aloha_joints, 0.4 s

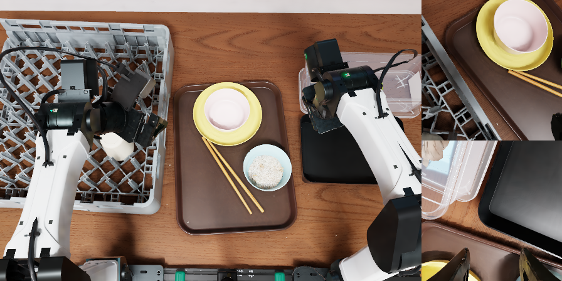R joints 13 102 85 -62 12 83, 373 -207 149, 23 -16 -96, -93 -32 -17, 34. L joints 2 84 69 -51 31 28, 341 180 201, 39 -48 -79, -57 -79 21, 90. Camera 44 39 902, 32 1 -95, 1 -100 0
[0.039, 1.474, 1.210, -0.887, 0.539, 0.491, 1.00, 0.225, 1.778, 1.477, -1.081, 0.208, 1.440, 0.38]

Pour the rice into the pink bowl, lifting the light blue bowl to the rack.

[0.211, 1.426, 1.301, -1.040, 0.690, 0.453, 1.00, 0.697, 1.321, 0.910, -0.923, 0.621, 1.443, 0.37]
